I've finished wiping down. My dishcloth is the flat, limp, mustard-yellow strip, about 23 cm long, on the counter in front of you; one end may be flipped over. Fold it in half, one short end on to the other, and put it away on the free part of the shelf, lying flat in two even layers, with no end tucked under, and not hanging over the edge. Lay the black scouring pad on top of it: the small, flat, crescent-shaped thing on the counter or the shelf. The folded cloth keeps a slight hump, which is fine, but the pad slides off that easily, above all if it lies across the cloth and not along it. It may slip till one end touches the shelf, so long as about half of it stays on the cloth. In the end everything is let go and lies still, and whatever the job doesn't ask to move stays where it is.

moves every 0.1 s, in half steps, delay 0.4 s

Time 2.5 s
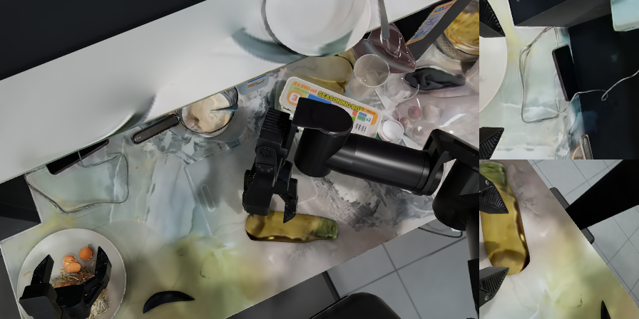C576 R515732275506587451403517519064e593668281 L409727261485558580599502517103e476681147

R495504503
hold
hold
hold
R499510502
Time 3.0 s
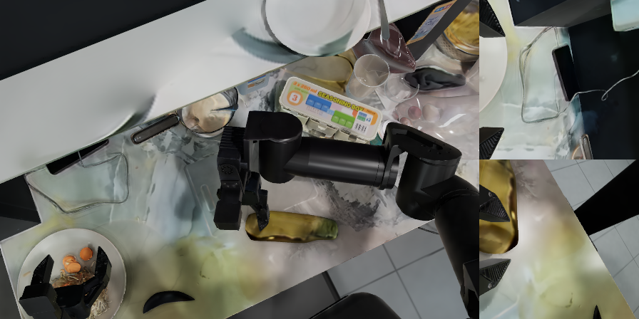C576 R506738271516586452402521506047e578667284 L409727261485558580599502517103e476681147

R500518500
R499522497
R501520496e496482518
R502520494e495476522
R506516508
R503512505
R500512500
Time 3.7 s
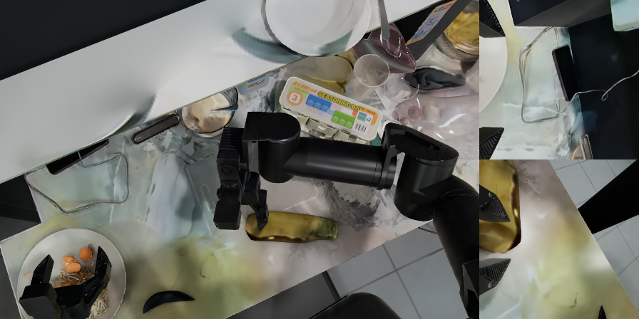C576 R505742271515586452402521506046e577667284 L409727261485558580599502517103e476681147

R498512499e494486513
R499512497e493482515
R503508505
R503508503
R500508500
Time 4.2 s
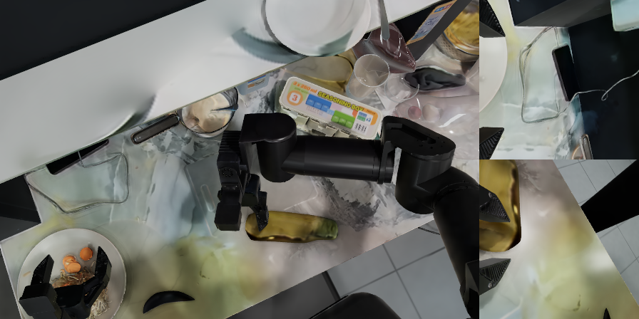C576 R506745271516586452402521506046e576665287 L409727261485558580599502517103e476681147

R498508499
R499510497e493490508
R501510498e495488509
R503508503
R500508500
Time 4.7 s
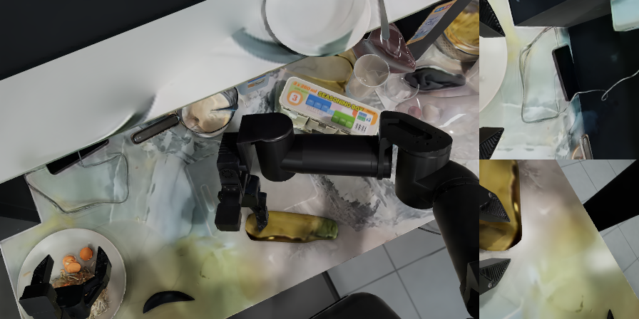C576 R506747271516586452402521506046e575663288 L409727261485558580599502517103e476681147

R499508497
R499508497
R499508497
R499506496499498502460
R499504496499498502460e496494505
